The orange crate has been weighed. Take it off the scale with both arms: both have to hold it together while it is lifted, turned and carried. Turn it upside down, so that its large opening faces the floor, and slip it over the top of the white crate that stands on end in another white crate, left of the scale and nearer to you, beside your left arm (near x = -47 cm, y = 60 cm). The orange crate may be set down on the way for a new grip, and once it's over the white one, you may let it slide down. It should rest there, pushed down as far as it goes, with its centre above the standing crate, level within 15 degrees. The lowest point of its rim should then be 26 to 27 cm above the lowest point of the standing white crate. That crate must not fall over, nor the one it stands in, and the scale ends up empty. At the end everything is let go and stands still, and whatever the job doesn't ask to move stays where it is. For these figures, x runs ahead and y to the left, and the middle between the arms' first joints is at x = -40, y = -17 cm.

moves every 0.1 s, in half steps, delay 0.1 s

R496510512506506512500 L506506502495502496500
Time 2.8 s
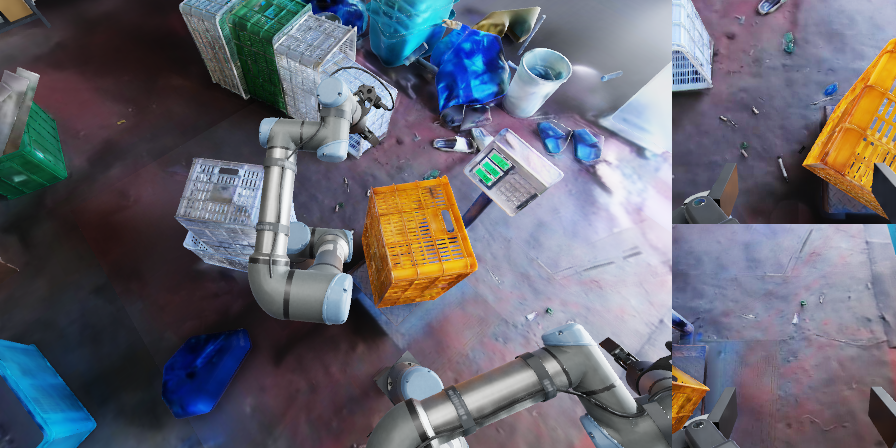C566 R681710256540586532564499424087 L532714425535588531566500425087

R493520522512514527500 L512514504492506494500
R488530539520524543500 L517520508487508490500
R487532543521528551500 L518520509489510489500
R483532548522532557500 L520520510485510486500
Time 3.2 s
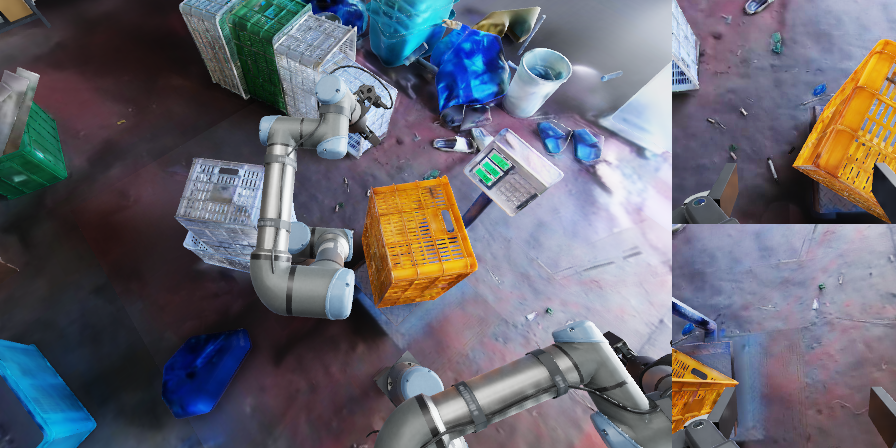C566 R679714262524590537553520417087 L535717426541588524563492423087

R482528547519534560500 L523520510485510483500
R482524547518538562500 L523520513483510479500
R485520546515540562500 L523518515484510478500
R489514544512540563500 L523514520484510475500
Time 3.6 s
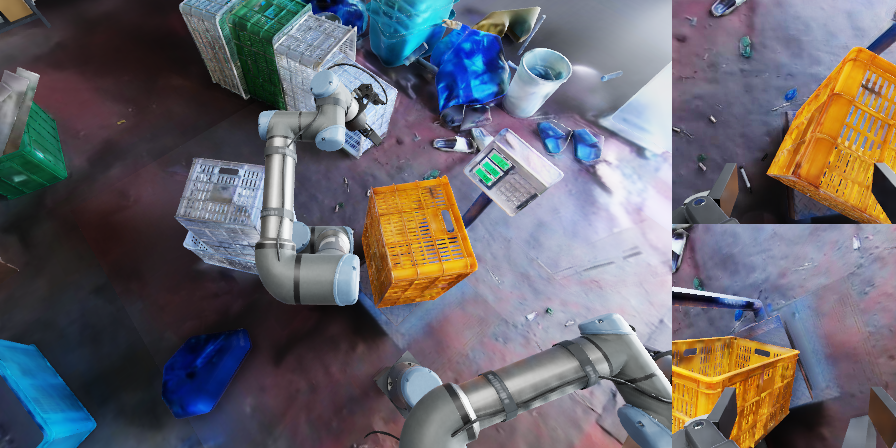C566 R675719270499589545521544413087 L539720428552584513556478420087

R490510543511540561500 L521512521484508475500
R493504542510540563500 L517506523487506475500
R494500541508540562500 L515502524490504477500
R501496538505538562500 L512500524491502478500
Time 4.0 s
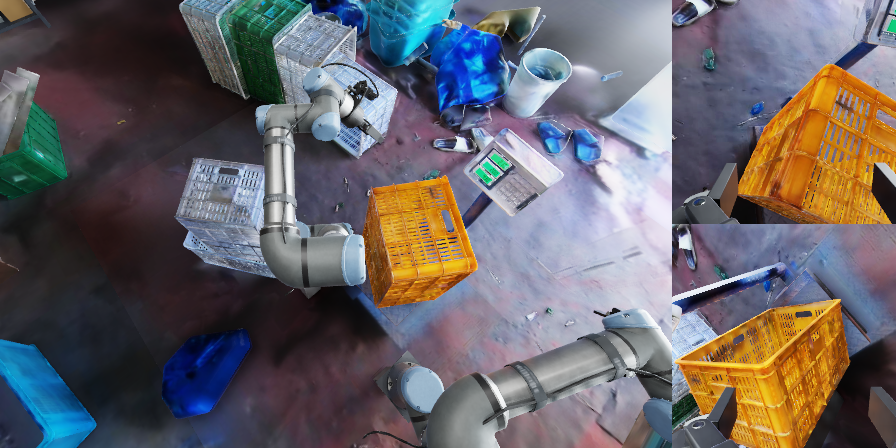C566 R674720278477581553480550416087 L542722432565576504548463420087

R503496535503536558500 L512498524493500480500
R505496529502530550500 L509498522495500481500
R506496525501526541500 L507498520495500484500
R505496514500514523500 L502500514497500490500
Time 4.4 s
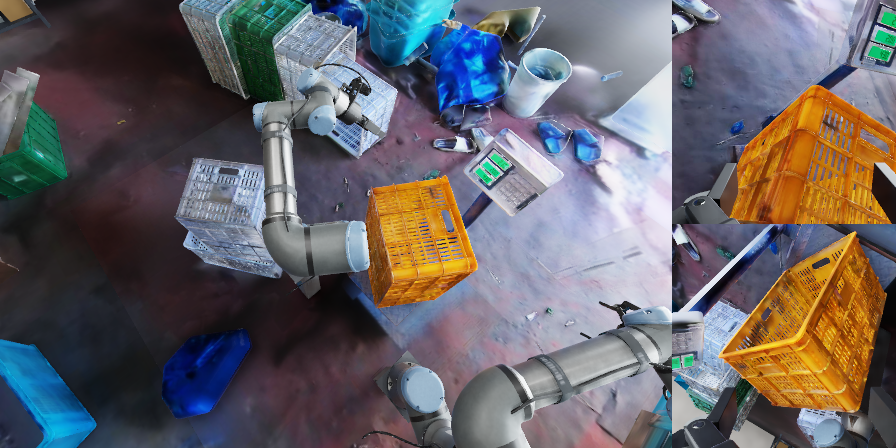C566 R674719284463571561449539424087 L544721436574567501542455422087

R504498505500506510500 L501500506
L499498502
hold
hold
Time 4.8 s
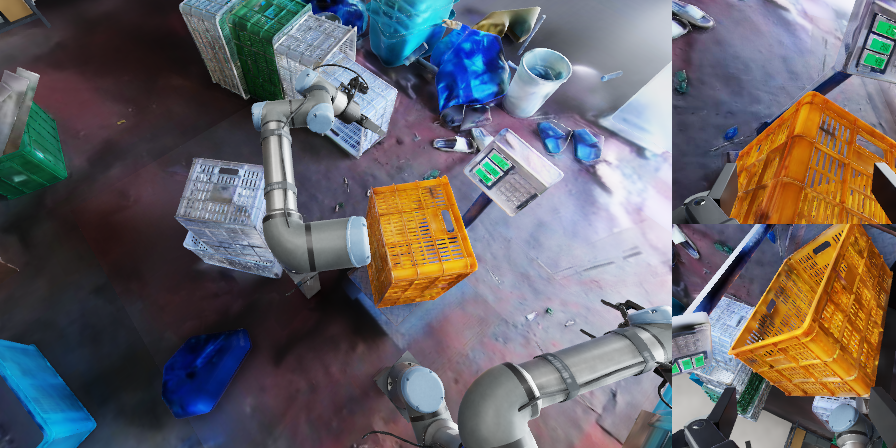C566 R674719284462569562445537425087 L544721436575566501542454422087

hold
R497508508494502508473 L504530508493510500460
R491516515491502515473 L508560516486520499460
R486526522484500521473 L512600524477532497460
R485530523483500522488 L514612528477538497460
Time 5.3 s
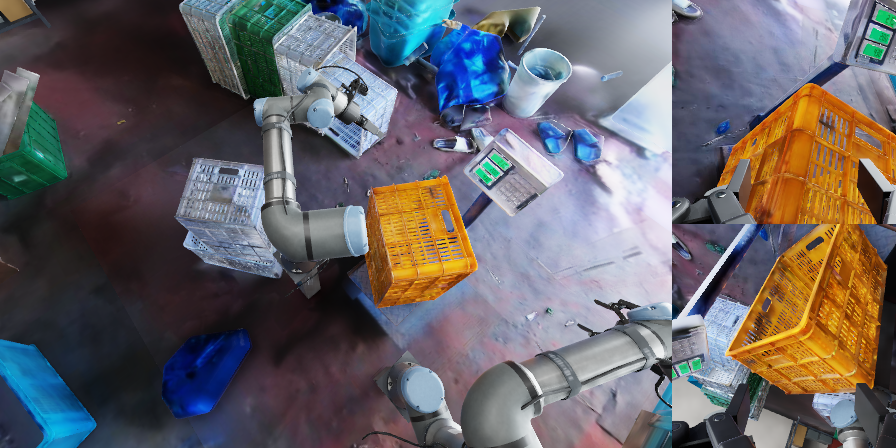C566 R673721286457569559442529424060 L545730439575565489534448422057

R480536525479500527500 L517632531474544495460
R479540527477500530500 L521642531475548490460
R475544529472500534500 L522652530474548485463
R477546530469500534500 L522652530476546482477
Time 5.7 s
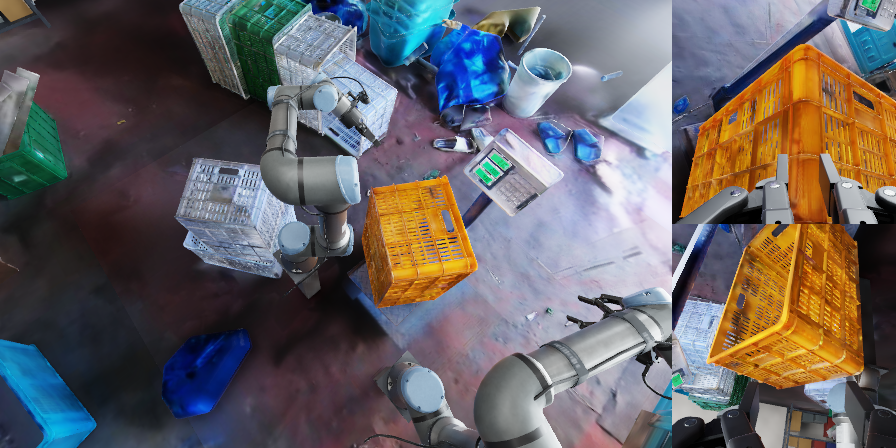C566 R670728291445568549439507421060 L548755445570557457508434425008

R474548530469500534500 L520652526479542479492
R474548530470500532500 L520654523480540477500
R472546529470500532500 L521656519482536474500
R472546529469502534500 L521656516484534472500
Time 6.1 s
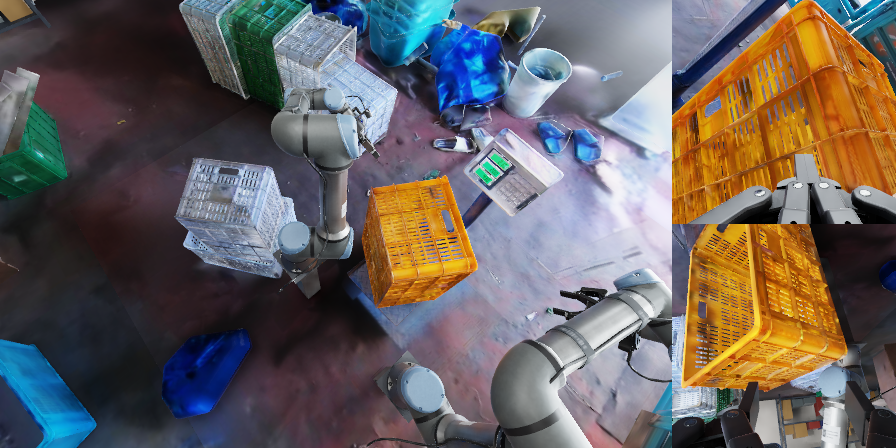C566 R665737296431563536440479423060 L552782450563540434480426436000

R471546531469502534500 L520656510488528470500
R471546531467502533500 L518656509489526469500
R472544534467502533500 L518658503492520468500
R472542534467504533500 L516658499492518468500
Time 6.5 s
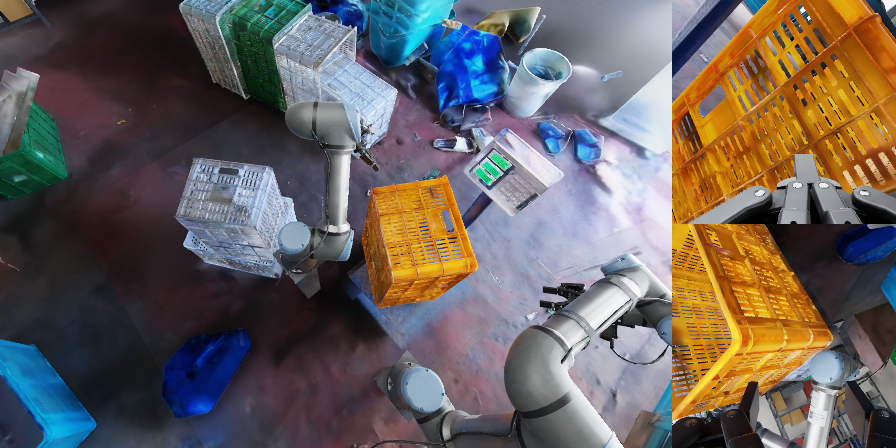C566 R660745302419553526447452430060 L555811452558523422456428446000

R469542537469506534500 L513658493494514468500
R468540538470506532500 L512656491496514469500
R470542540470506532500 L511658486497510468500
R470542542468506531500 L511658483499508469500
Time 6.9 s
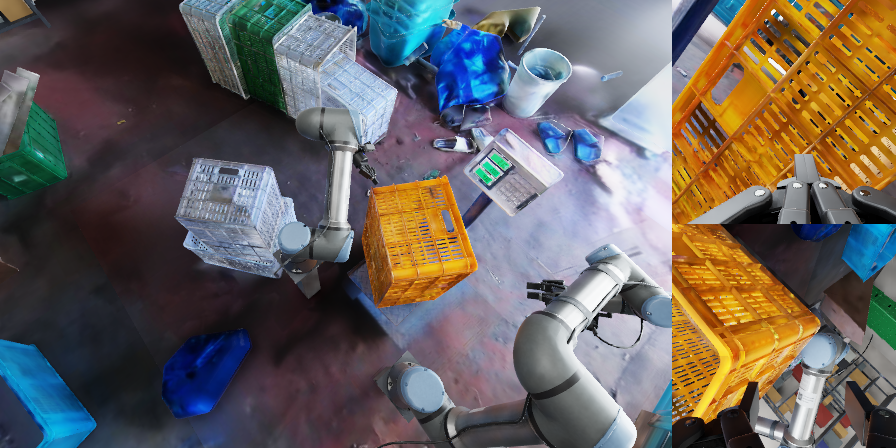C566 R654752308410540520457430443060 L557839451554510417439437452000

R471542544467510533500 L507658478500506467500
R470540545468510531500 L505656476503504467500
R471542548470512532500 L503658470506502466500
R469542550470512532500 L504656468507500468500
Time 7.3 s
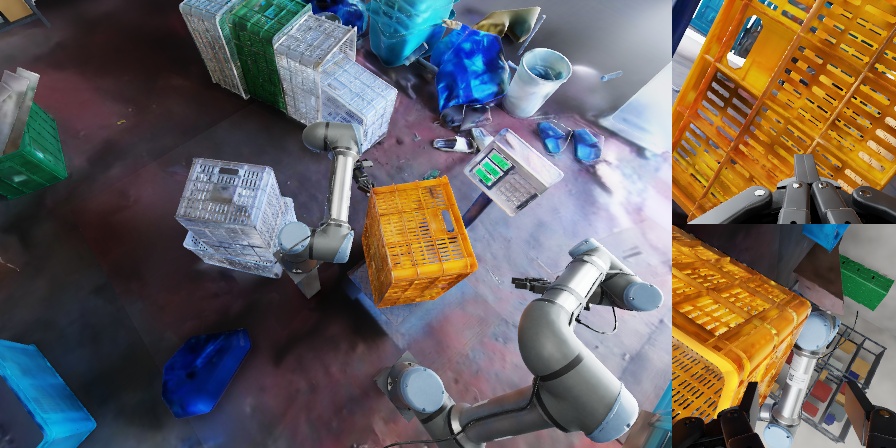C566 R649759317405525519469413461060 L558867447554500416426452453000

R473544552470514532500 L504656465509498469500
R473544552470516530500 L501656466512496469500
R474544553471516528500 L499656462514494468500
R474544553472516526500 L498656460517492468500
